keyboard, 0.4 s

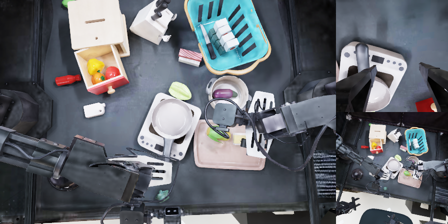R 212 594 33, -2 100 0, -20 0 -98, 60. L -68 580 -57, 1 100 1, -100 1 5, 59. Camera 699, 0 99 13, 100 0 0

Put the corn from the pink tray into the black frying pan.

L> a34 r7 s16 q3
